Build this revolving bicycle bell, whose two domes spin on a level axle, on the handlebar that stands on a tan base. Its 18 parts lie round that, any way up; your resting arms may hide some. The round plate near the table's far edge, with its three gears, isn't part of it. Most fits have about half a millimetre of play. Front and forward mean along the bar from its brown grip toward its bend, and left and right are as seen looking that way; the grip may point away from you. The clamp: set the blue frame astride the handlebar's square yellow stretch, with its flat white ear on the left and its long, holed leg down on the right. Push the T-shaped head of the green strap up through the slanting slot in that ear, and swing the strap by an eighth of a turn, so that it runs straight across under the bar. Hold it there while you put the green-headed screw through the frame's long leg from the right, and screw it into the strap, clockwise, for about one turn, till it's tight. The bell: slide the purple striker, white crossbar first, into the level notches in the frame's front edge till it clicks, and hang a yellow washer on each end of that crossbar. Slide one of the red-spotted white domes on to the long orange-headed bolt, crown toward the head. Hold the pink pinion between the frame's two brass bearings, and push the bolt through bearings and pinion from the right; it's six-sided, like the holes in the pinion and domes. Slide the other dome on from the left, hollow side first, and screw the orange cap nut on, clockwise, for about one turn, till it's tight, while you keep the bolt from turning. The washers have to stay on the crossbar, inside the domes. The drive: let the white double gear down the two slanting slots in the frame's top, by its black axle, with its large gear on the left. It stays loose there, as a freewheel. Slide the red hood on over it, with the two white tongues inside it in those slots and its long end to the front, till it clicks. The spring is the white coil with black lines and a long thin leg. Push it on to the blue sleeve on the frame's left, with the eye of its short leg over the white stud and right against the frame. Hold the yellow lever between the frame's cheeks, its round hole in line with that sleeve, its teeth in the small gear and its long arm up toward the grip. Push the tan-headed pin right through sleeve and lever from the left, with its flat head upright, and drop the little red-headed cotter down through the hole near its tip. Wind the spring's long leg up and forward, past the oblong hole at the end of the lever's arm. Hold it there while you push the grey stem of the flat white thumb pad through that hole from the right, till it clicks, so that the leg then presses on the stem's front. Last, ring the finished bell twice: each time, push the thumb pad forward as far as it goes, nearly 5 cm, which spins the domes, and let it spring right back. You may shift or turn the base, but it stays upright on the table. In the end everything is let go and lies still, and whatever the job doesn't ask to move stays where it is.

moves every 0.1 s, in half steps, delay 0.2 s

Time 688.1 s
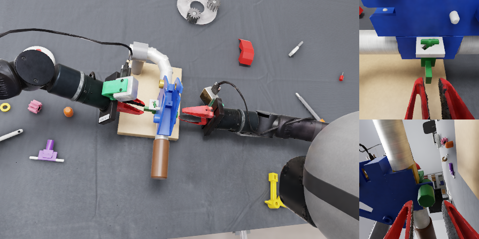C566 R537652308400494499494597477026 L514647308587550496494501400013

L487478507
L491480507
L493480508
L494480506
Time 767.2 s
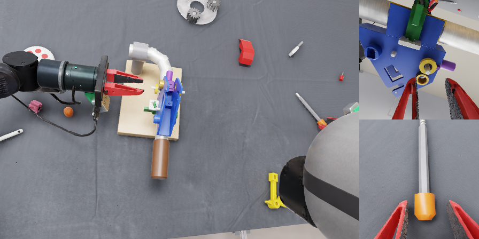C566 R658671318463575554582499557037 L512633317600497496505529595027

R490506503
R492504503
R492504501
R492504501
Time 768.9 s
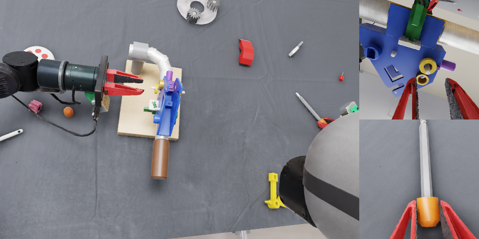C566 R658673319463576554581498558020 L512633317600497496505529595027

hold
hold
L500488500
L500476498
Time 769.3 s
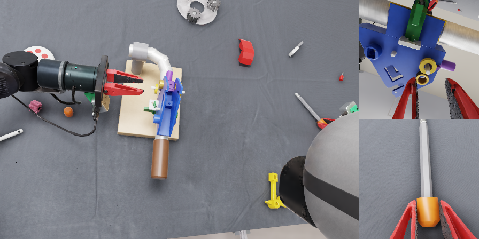C566 R657673319463576554582499558020 L512633317600497496505529595027

L500468500
L500468502
L500478502
L500476502
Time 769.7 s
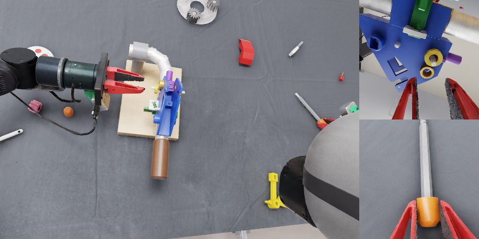C566 R657673319463576554582499558020 L513628316600497495505529596027

L498472502
L498466502
L498474502
L498486502
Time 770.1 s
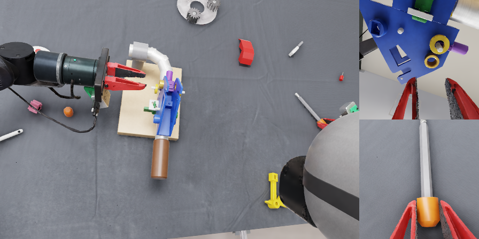C566 R657673319463576554582499558020 L513624316600498495505529596027

L500494502
L500496502
L500496502
hold
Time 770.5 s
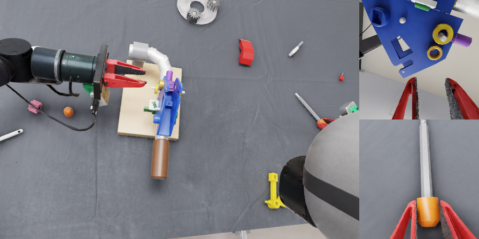C566 R657673319463576554582499558020 L512622316600498495505529596027

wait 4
L492506503500498504500
L469526508499492514500
L433552515500486526500
L390578520499480540500
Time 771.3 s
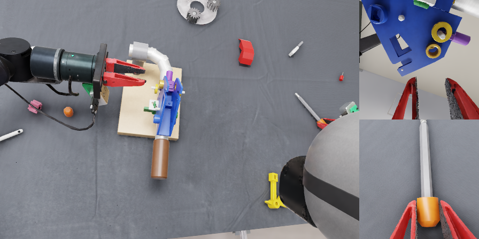C566 R657673319463576554582499558020 L511623317600500498502530595027

L350596525494472550500
L312602522494466558500
L280600514493460562500
L255590500491456564500
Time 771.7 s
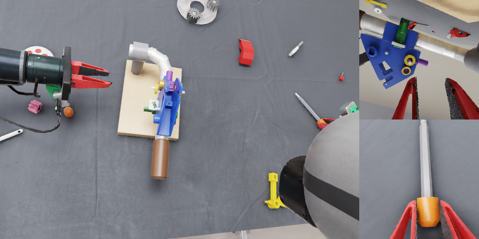C566 R657673319463576554582499558020 L485641321594532513477531592027

L239576481489454563500
L236558464489456561500
L245540451490458557500
L268522443492460550500
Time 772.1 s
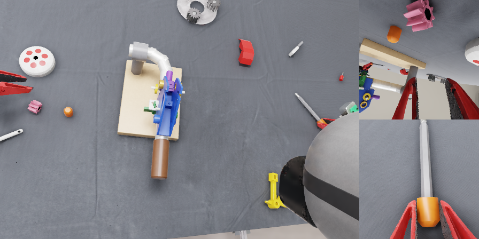C566 R657673319463576554582499558020 L437657319564569534440519577027

L304508439493466542500
L352502445494474532500
L410498463497486520500
L459500481497496510500
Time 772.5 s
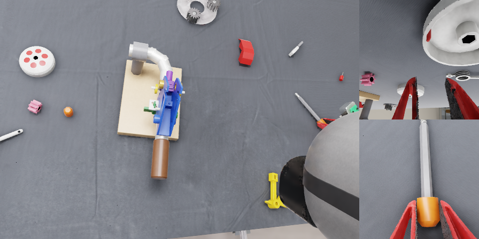C566 R657673319463576554582499558020 L398659309533585542419502559027

L488502495
L498502500
L498504500
L498504498
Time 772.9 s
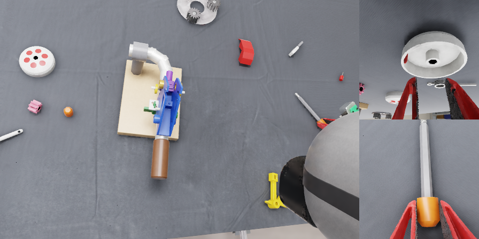C566 R657673319463576554582499558020 L393659307528586542418499557027

L500504498
hold
hold
hold
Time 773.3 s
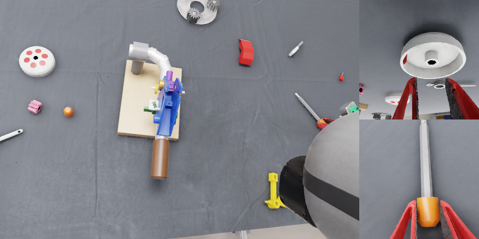C566 R657673319463576554582499558020 L392659307528587542418499557027

hold
hold
L502504500500500498540
L506508500500500498540
L504506500500498498540
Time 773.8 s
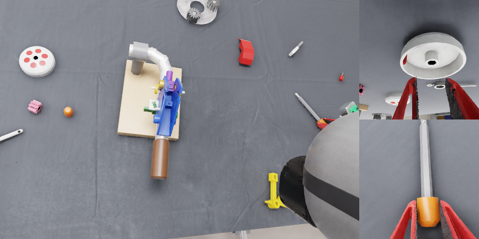C566 R657673319463576554582499558020 L392659307528587542418498558040

L504504498498498498531
L504510504500498498518
L504518506500496498506
L504518506
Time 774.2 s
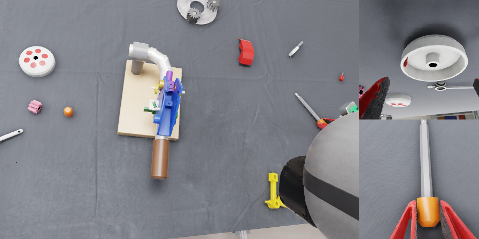C566 R657673319463576554582499558020 L393660307528587541418499557089

L504516504
L504516506500496498500
L504516506
L504514506500496496500
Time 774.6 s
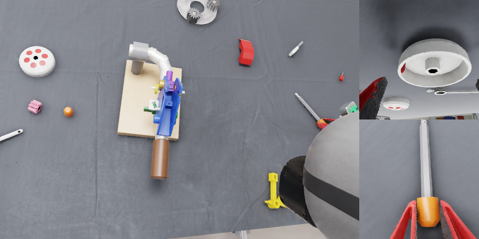C566 R657673319463576554582499558020 L393663308527587541417499556089

L504514506
L504514504500496498500
L506512504
L504510504
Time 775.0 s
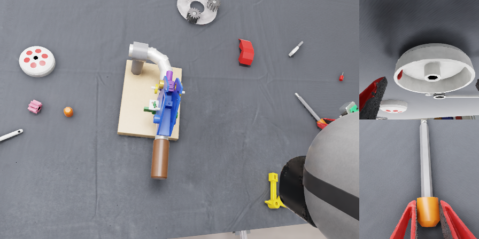C566 R657673319463576554582499558020 L394666309527587542417500555089

L502508504
L502508504
L502506502
L504506502
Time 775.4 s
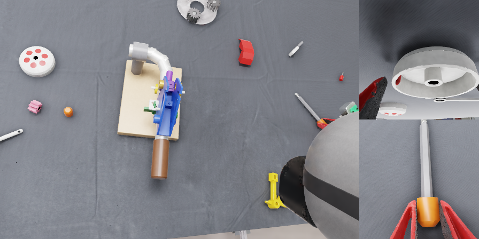C566 R657673319463576554582499558020 L394668310527587542416500555089

L502506502
L502506502
L502506502
L502506502
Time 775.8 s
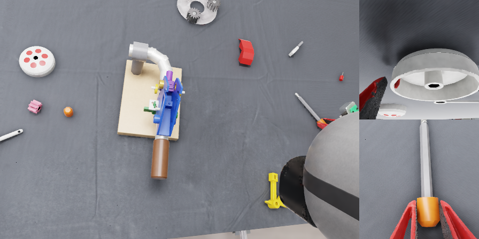C566 R657673319463576554582499558020 L394669310527587542416500555089

L504506502
L504504502
L504504502
L502506502
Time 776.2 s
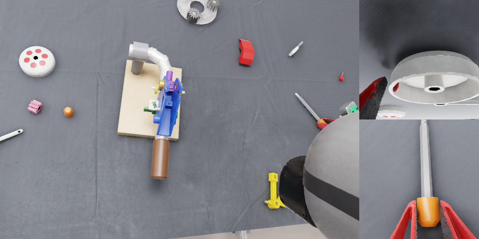C566 R657673319463576554582499558020 L395669310527587542416500555089

L502506502
L502506502
L502504504
hold
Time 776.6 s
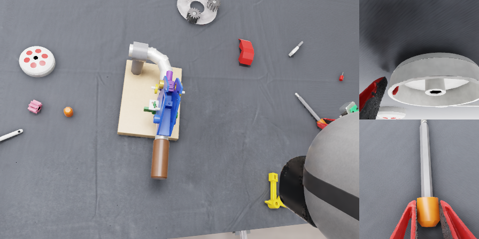C566 R657673319463576554582499558020 L395670311527587542416500555089

hold
hold
hold
L500500498500498500460
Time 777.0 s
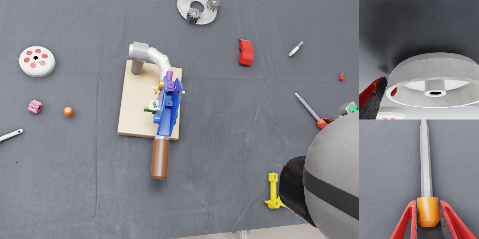C566 R657673319463576554582499558020 L395671311528586542416500555089

L500500500500498500460
L500500498500498500460
L500500498500500500460
L500500500500500500460
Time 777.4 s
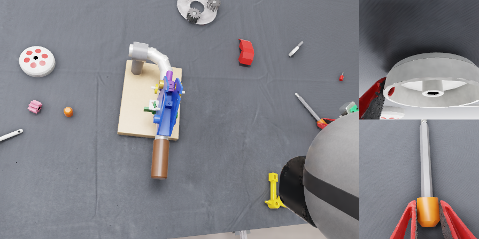C566 R657673319463576554582499558020 L395671312527586543416500554084

L500502498
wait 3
R500488500
R500476500
R500466502
R506466504
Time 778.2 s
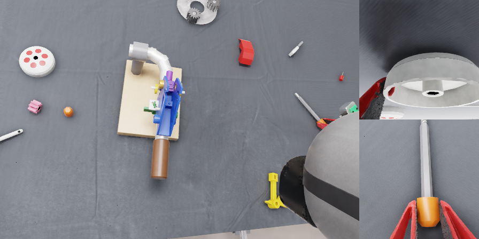C566 R656672319462576553581500558020 L395671312527586543416500554084

R508466505
R506464502
R506464500
R506476502
